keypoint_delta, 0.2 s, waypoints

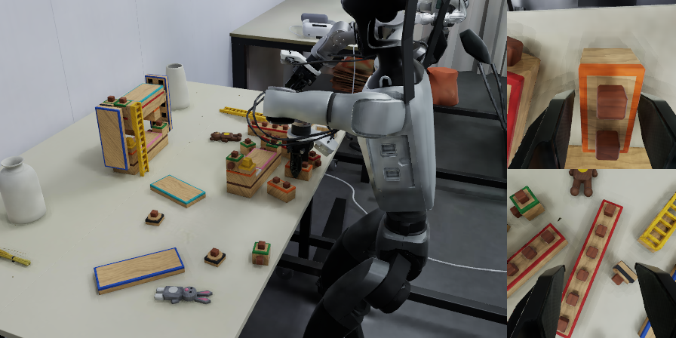R 95 508 1324, -63 78 -2, -2 1 100, 47. L 116 622 1091, 0 100 1, -41 1 -91, 42. Camera 638, 0 49 87, 100 0 0

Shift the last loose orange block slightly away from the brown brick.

R500500500500500504500500495 L499494499502500504498500496
